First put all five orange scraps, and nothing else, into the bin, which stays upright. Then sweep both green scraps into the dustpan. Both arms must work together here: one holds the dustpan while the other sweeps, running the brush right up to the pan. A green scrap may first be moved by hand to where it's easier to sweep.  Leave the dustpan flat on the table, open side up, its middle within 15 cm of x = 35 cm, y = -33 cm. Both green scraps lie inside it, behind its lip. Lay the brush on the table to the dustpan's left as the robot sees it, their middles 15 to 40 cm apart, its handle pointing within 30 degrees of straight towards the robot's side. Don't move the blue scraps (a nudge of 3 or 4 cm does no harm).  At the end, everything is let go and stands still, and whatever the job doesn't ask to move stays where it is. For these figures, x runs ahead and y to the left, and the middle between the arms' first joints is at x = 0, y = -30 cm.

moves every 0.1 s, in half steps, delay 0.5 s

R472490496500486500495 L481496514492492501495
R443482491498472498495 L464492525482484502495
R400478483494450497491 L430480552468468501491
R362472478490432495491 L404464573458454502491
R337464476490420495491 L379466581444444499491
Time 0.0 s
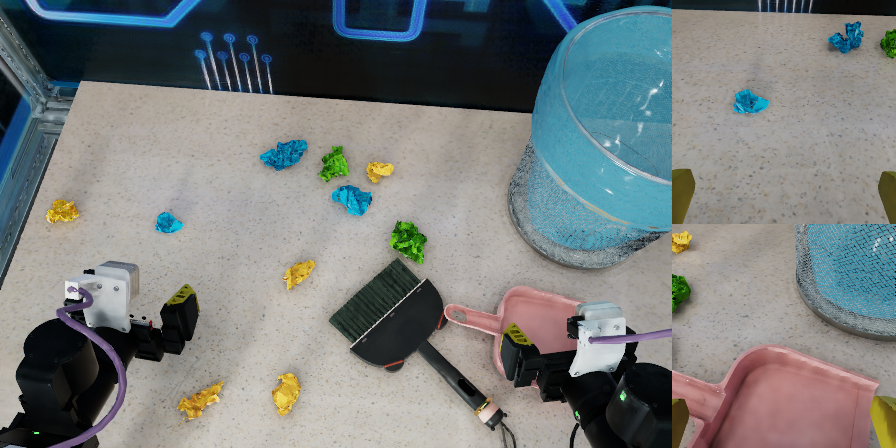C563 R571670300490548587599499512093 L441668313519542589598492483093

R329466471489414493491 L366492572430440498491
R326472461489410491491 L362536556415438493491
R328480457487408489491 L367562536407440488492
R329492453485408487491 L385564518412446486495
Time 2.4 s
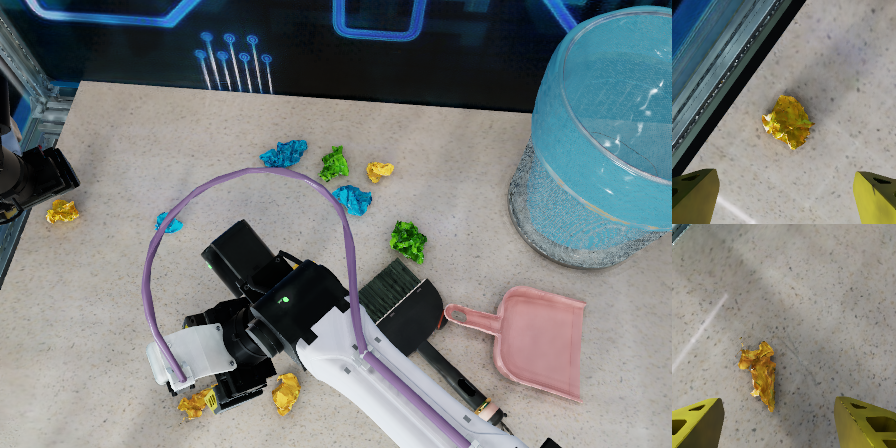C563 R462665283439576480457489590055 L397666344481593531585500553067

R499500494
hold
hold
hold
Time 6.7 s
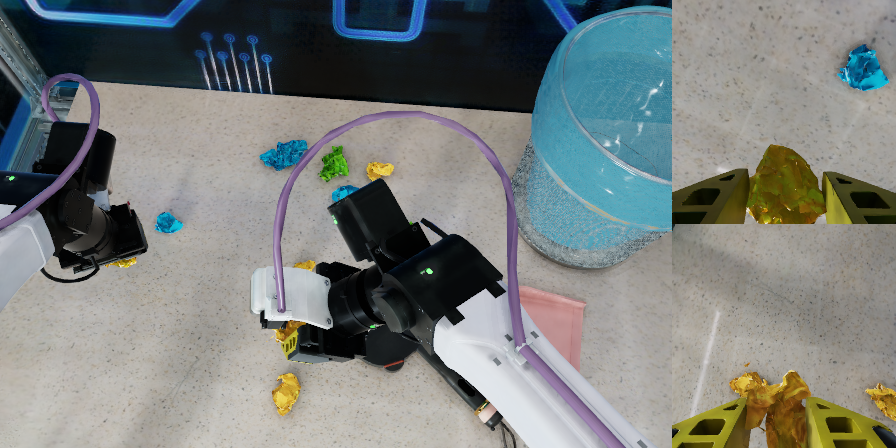C563 R493648294432573500503502600025 L433668322490596524595502532035

R587364555518552524500 L499440514522490498500
R574376546520544520500 L495438516522490498500
R542392524520526516500 L495438516522492498500
R521400510523514512500 L495438514522492498500
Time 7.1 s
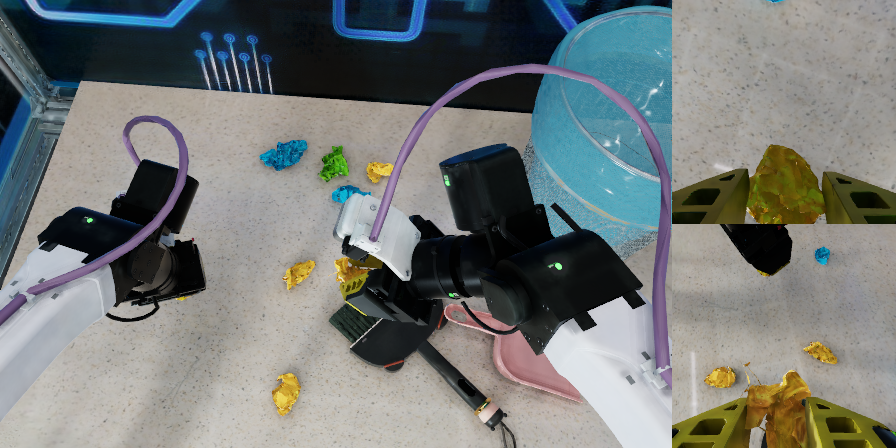C563 R510632306429566526537503593025 L451669313492597525597502524035

R506400499525504510500 L497444514520494498500
R502400498527500510500 L499460510514496499500
R502398496529498509500 L501482506506498499500
R500398496529498509500 L502496504
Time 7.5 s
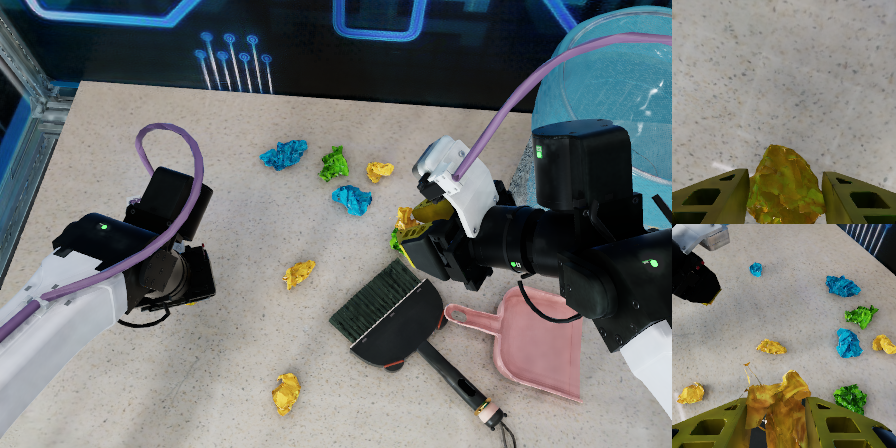C563 R522626314435563542559507580025 L451669313492596526597501526035

R499406494527498510500 L504498504
R499428494521498508500 L504498504
R500464496510498505500 L502498504
R498496500 L502498504
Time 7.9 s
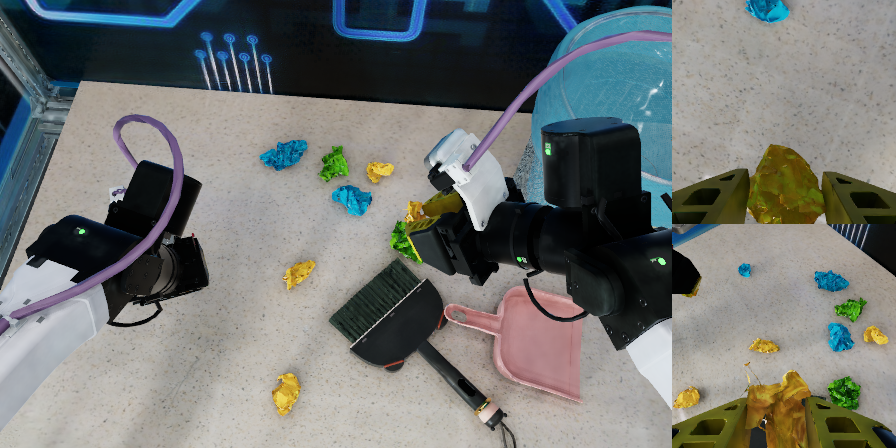C563 R523626315436563544561508579024 L450662314491594533596499529035

R498514502 L502498504
R496514500494498501500 L502498504
R496516500
R496516500
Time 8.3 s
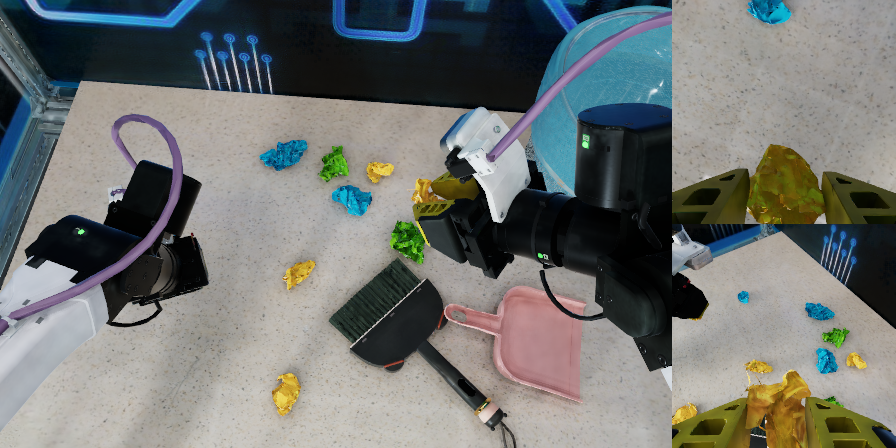C563 R524612315434554552561499579024 L450662314491594533596499529035

R496516502 L502504500
R498516502 L502504498
R498514502 L500504498
R498510500 L500506498
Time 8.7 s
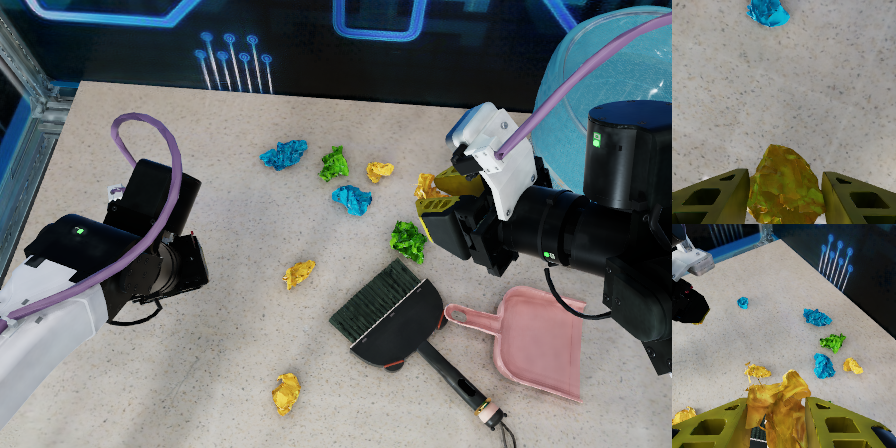C563 R524612315433553552561499579024 L450661315492594534596498529035

R500504498498500500506 L500506498
L502504498
L500504498
L500504498
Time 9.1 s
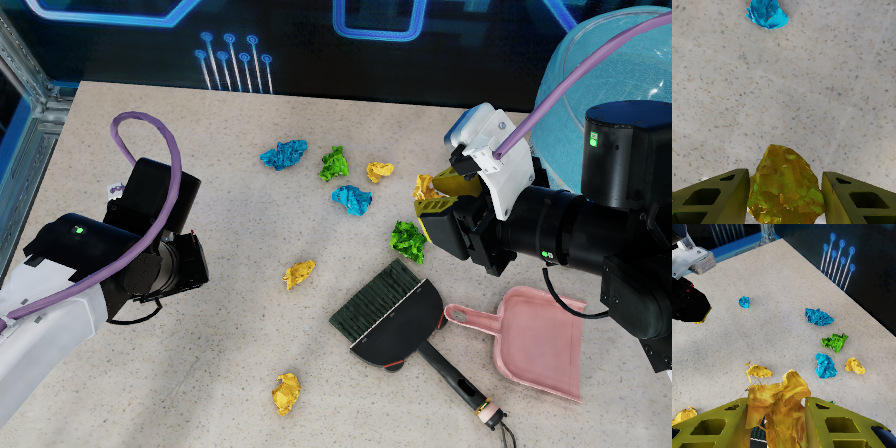C563 R523613315433554551561500579024 L450661315492594534596498529035

L500504498
L500504498
L500504498
L527502484498504500500
L552500469500508500500
R523484510502512502500 L591502444500512500500
R546468522505524506500 L614506426500514500500
R584450545509546507500 L623506411500514502500
R614432564515562509500 L620506405500512502500
R640414580523574506500 L616506405500510502500
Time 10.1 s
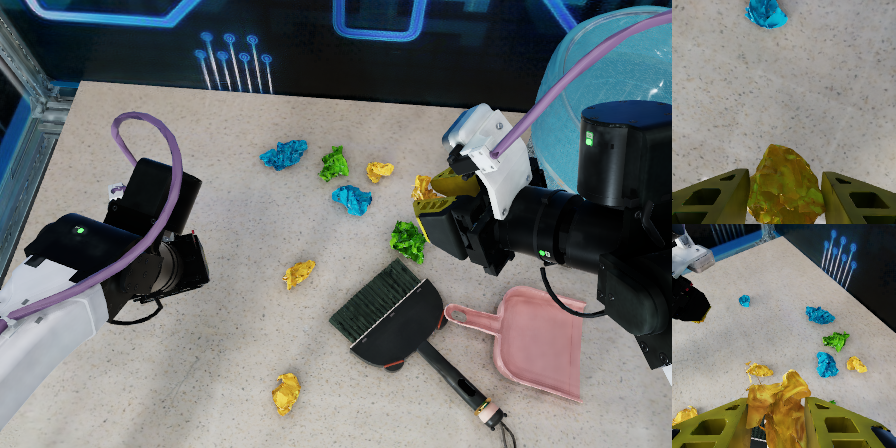C563 R523613315433554551561501579024 L453661314493594535596498527035

R652398587529578506500 L614506408500508502500
R661396590530578503500 L617508413500506504500
R663406594528578502500 L621510419502506504500
R665438598522574500500 L621512419502508504500
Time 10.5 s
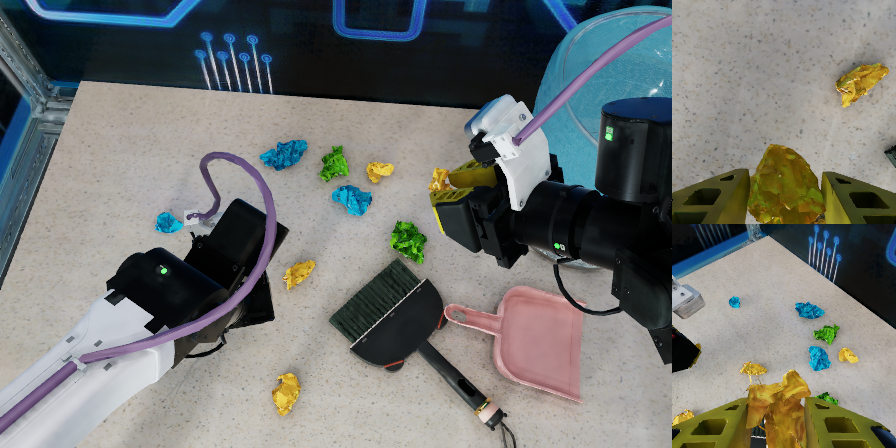C563 R534613321442554561575506566024 L481661300501593536599495511035

R668470604516572499500 L620512421502508504500
R672494601510568497500 L608528430501508506500
R673496599510566495500 L601542437501506508500
R656514587503560494500 L561572462499502512500
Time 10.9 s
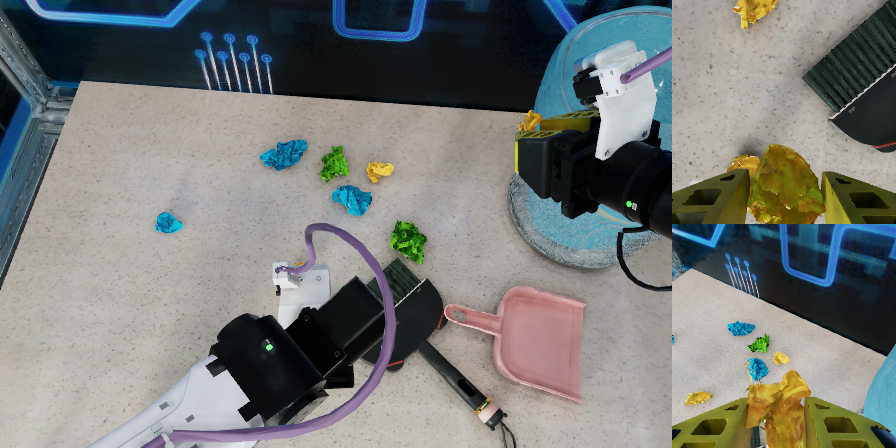C563 R557600333466546582593503537024 L505662285506593536600493500035

R639536572493554495500 L531594487497498516500
R599578549480540496500 L503594508499496516500
R569608532470530499500 L498582522501494512500
R544630516462520499500 L498556522503496506500
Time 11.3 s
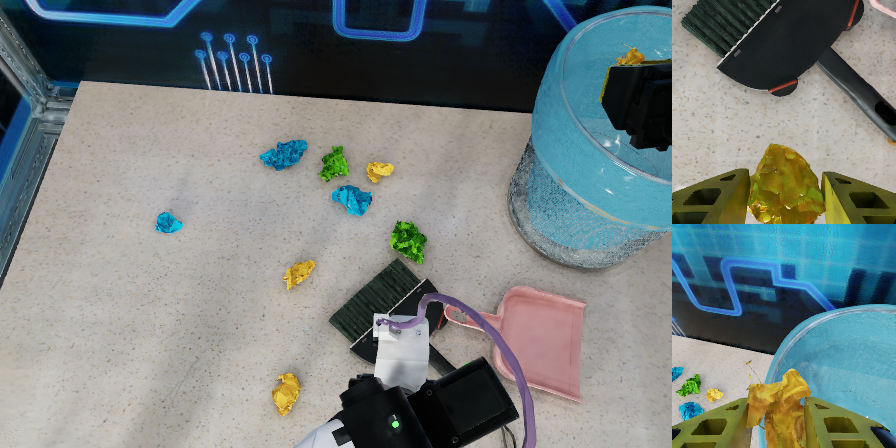C563 R578600347489544589599503511023 L525665274511593536599492491035

R531628509462516499500 L498538522504496502500
R527614506466512497500 L496526518506496499500
R524602502470512497500 L493522515504496502500
R522566500480510496500 L487522511504496504500
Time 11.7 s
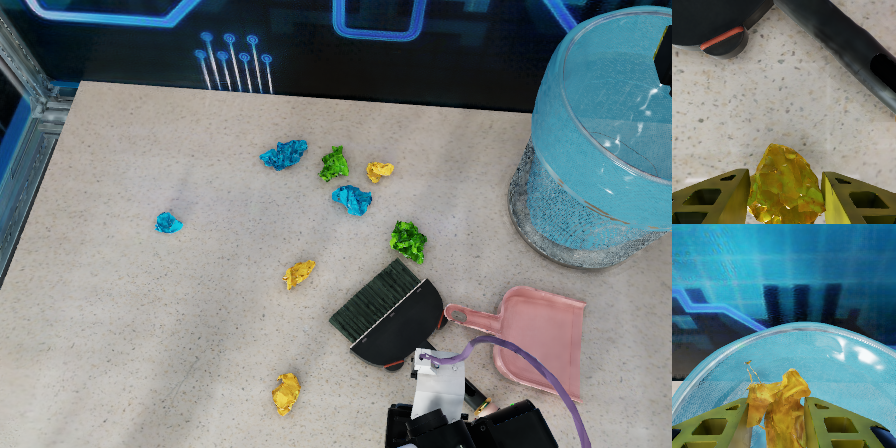C563 R594609358506550587600503492023 L529682270502595531599501489035

R522536498488510495500 L483522508503496506500
R522514498493510493500 L481522508503496508500
R522506498497510492500 L479522508503496508500
R522510500497510492500 L479522508503496508500
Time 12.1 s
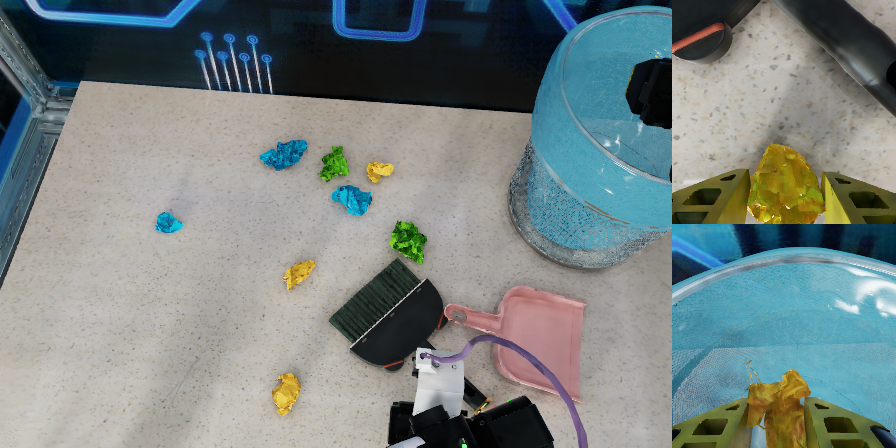C563 R595626359506563577599503490023 L531684272505594532599499490035

R522514500495510492500 L480520506501498506500
R518514500495508494500 L484514505
R514512501498506496500 L486514503
R508508499 L486512503
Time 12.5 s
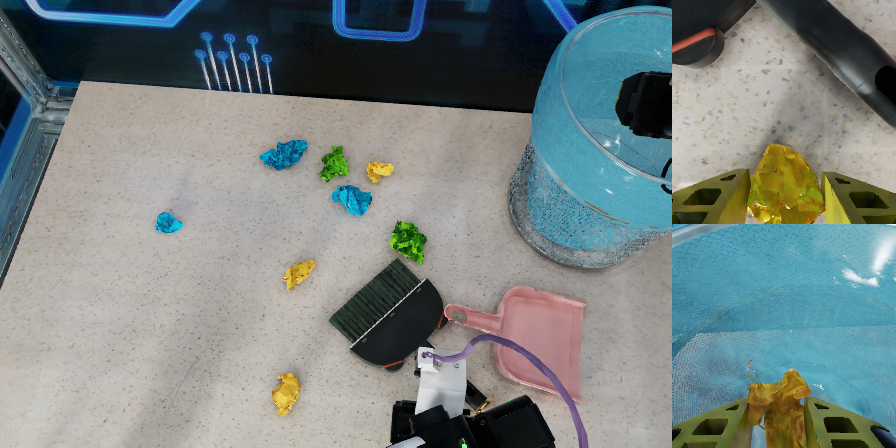C563 R595628359506565576599503489023 L531684272505594533599499490035

R506502499 L488510503
R502502500500500500506 L488508503
L488508503
L488508503
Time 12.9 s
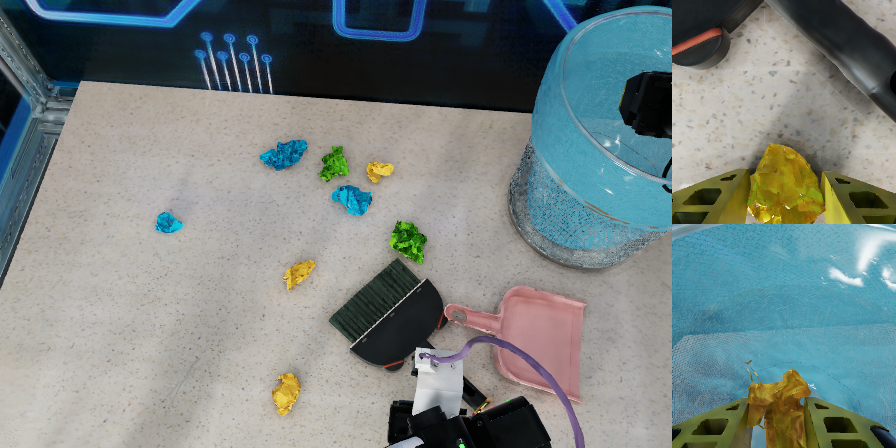C563 R597629359510566574599500486023 L531685272504594534599499490034

L490508503
L490508501
R498494500 L490506501
R498494500 L490506501
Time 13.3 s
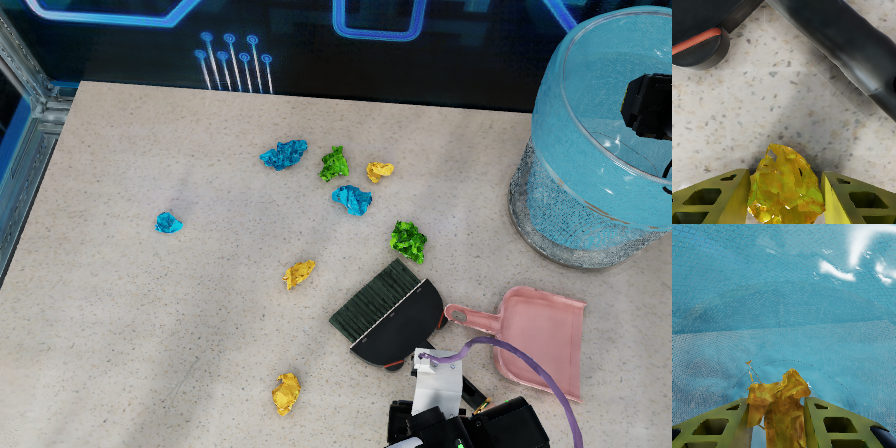C563 R598630359511566574599500485023 L530685272504594534599499490034

R498492502 L490506501
R498486502 L490506503
R498482502 L490506503
R498482502 L490506503
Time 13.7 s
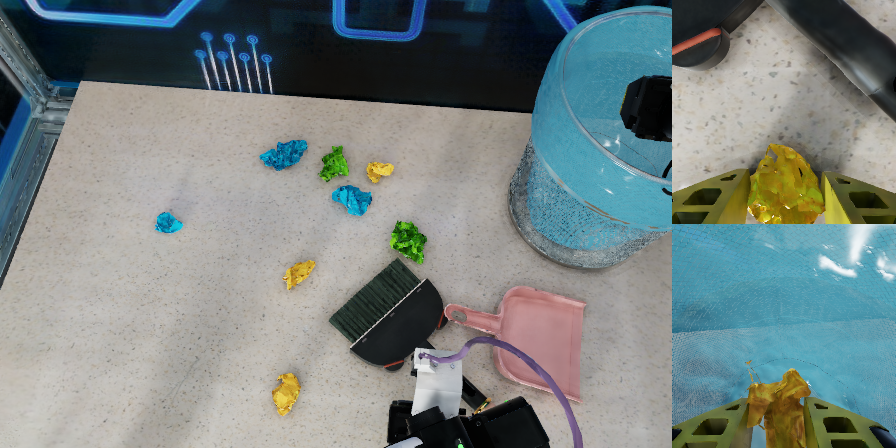C563 R598631359511567573599500485023 L530685273504594534599499490034

R498482502 L490506501
R498484502 L490506501
R498486500 L490508501
R498486500 L490506503
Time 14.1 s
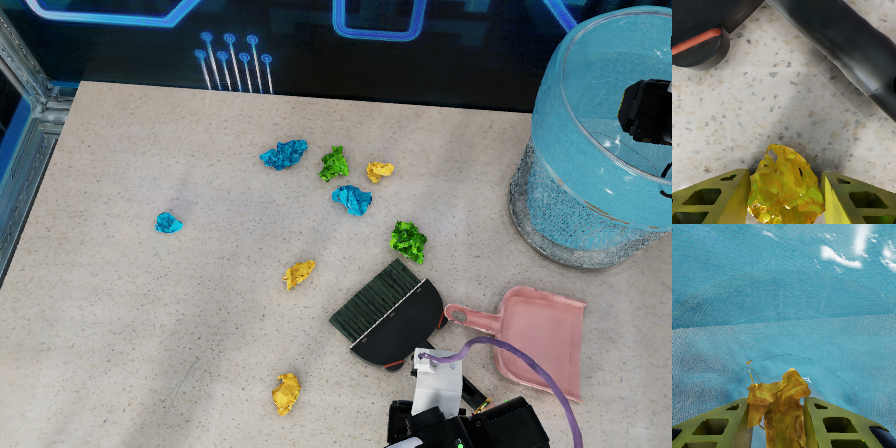C563 R597632359511568572599500485023 L530685273504594534599499490034

R498486500502500500526 L490506501498498504525
R498488500502500500526 L490506501498498504525
R500488500502500500515 L494504499498500502514
L499504492
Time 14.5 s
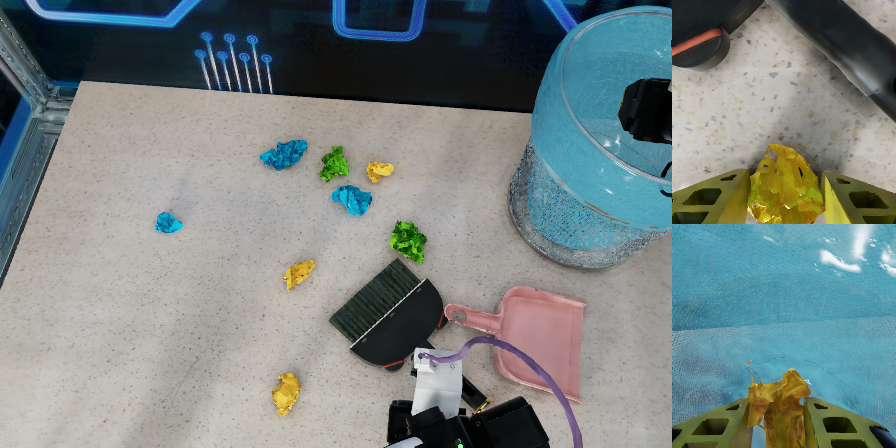C563 R598632359511567573599500485023 L530685273504594534599499490034

R498502498 L501502492
L501502492
R497450488512500499500 L501468492
R496400478524500496500 L503436492500502500500
